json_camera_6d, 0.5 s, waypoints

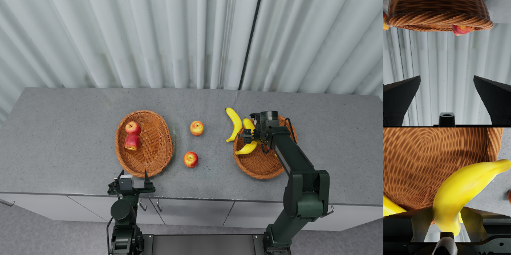R 266 45 1003, -10 7 99, -99 -5 -9, 44. L -221 173 884, -4 -77 64, -100 5 1, 84. Camera 976, -2 -55 -84
{"right": {"position": [0.266, 0.045, 1.003], "rotation": [-0.046, 0.996, -0.078, -0.994, -0.053, -0.093], "gripper": 0.044}, "left": {"position": [-0.221, 0.173, 0.884], "rotation": [0.038, 0.636, 0.771, -0.999, 0.052, 0.006], "gripper": 0.084}}

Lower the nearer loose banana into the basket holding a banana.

{"right": {"position": [0.326, 0.071, 1.058], "rotation": [-0.343, 0.939, -0.016, -0.935, -0.340, 0.103], "gripper": 0.000}, "left": {"position": [-0.221, 0.173, 0.884], "rotation": [0.038, 0.636, 0.771, -0.999, 0.052, 0.006], "gripper": 0.084}}
